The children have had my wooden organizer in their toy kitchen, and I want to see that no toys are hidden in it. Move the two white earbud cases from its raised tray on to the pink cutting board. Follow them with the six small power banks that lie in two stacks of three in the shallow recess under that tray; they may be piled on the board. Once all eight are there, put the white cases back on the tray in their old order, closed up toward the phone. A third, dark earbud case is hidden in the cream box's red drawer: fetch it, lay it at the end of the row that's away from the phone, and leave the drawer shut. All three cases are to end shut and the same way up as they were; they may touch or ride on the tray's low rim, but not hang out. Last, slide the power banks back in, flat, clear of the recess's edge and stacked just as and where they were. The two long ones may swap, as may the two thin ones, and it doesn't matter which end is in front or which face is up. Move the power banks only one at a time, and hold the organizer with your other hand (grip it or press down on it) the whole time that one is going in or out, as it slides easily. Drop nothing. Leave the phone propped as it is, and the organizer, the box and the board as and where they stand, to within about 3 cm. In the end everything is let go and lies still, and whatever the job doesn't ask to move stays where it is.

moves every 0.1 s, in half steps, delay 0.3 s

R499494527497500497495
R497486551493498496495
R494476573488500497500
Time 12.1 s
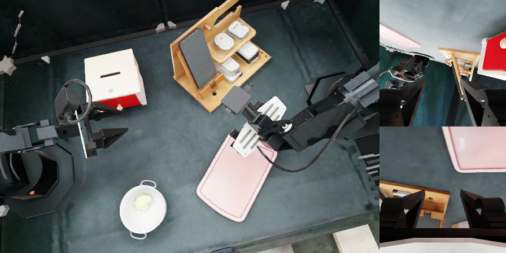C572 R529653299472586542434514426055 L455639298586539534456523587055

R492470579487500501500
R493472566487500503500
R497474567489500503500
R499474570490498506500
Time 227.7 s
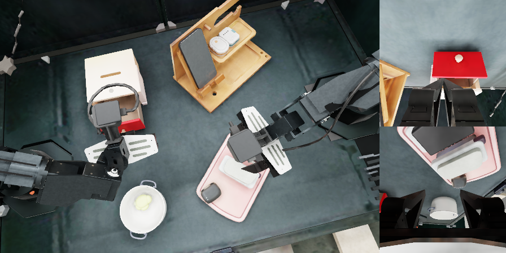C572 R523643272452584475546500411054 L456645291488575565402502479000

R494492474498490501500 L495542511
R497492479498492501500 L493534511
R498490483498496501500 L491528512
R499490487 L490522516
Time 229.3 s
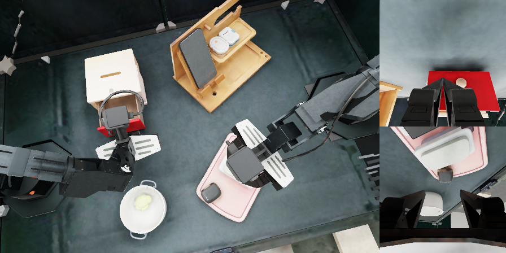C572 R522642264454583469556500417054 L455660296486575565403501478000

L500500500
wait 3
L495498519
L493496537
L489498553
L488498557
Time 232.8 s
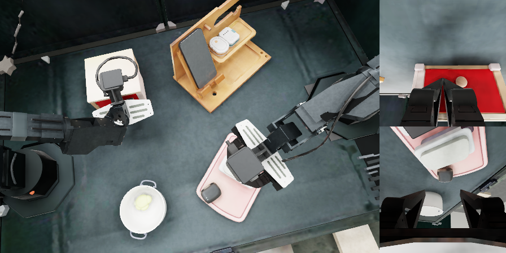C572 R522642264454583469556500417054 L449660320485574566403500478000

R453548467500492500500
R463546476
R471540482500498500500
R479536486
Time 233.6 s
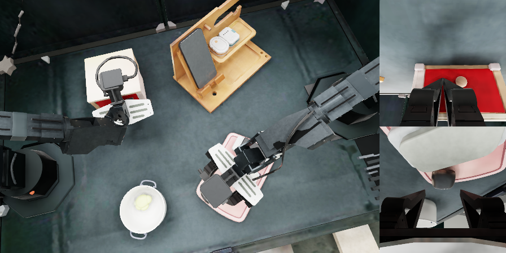C572 R510657255456583466562500422054 L449660320485574566403500478000

R494514499
R495512497
R497512497
R497512497
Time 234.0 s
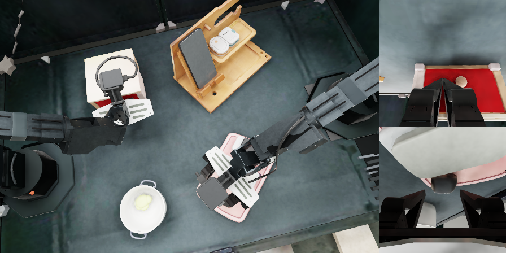C572 R508661254456583465563500422054 L449660320485574566403500478000

R497512497
R499506498
hold
hold
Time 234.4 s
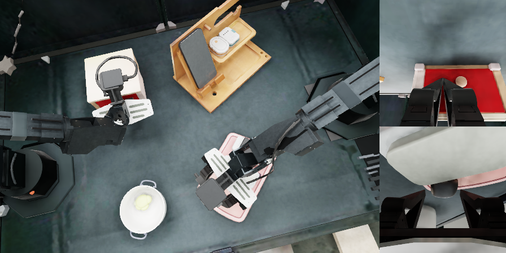C572 R508663253456583465562500422054 L449660320485574566403500478000

hold
hold
hold
R498500500500498500475
R498500500500498500475
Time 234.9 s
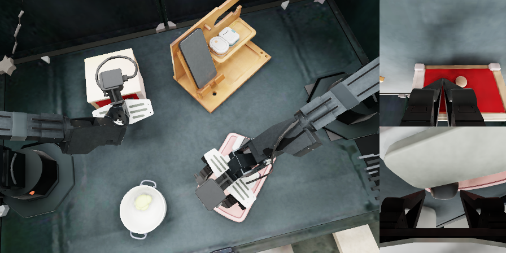C572 R508664253456583465562501422054 L449660320485574566403500478000

R500500500500500500486
R500500500500500498489
R500500500500500500489
R500500500500500500489
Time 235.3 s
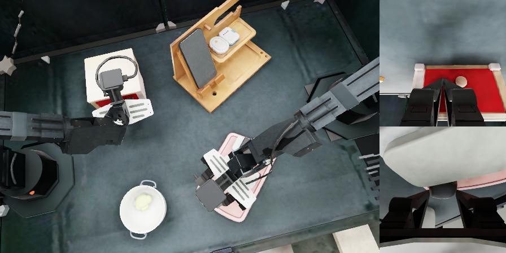C572 R507663253456583465563501423041 L449660320485574566403500478000

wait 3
R501472502 L509490488
R501442502 L518480478500500498500
R501414504 L521470466
R497398505 L523466458
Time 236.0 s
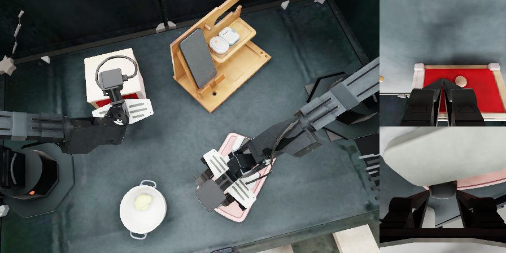C572 R508663253457583465563501423041 L449660320485574566403500477000

R498418508 L523472460499506496500
R510442527497514503490 L520464462499506496500
R522456545498526501490 L521452460499506496500
R533472566500534500490 L528444464499508496500
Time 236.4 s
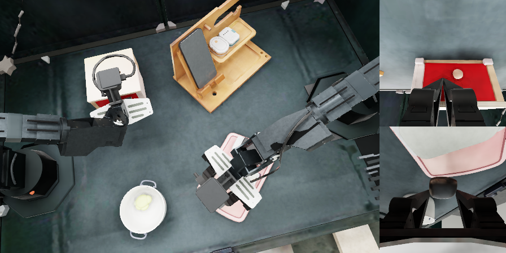C572 R509653253458584465564500423041 L449656318482573566403500474000

R537484575502536500490 L537446470501512496500
R539490582502538500490 L551460486508520494500
R538492584501538502490 L564472500513526491500
R536498584501538502490 L573480506515532491500
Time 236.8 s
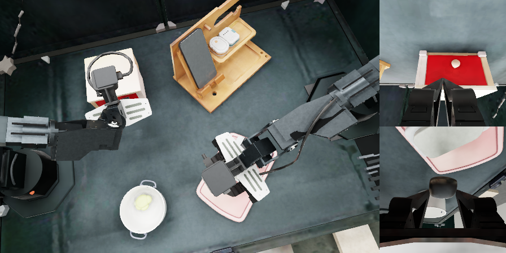C572 R512647260453583471550498414041 L450648315483573566403500474000

R538502584502538500490 L576484509515534491500
R538502584502538499490 L579486508514534493500
R538500586504538499490 L581488506514534493500
R538502586504538499490 L582490502512536493500
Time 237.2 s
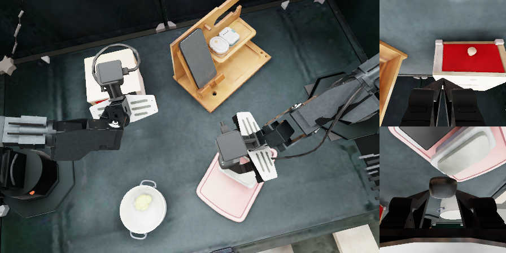C572 R519646274447583483527497404041 L458643318493568573401506485000

R538500584504540499490 L582490500512536493500
R535500583502540499490 L583492498512538495500
R531502582502540499490 L583494497513538497500
R528504584502540499490 L583498490511540497500
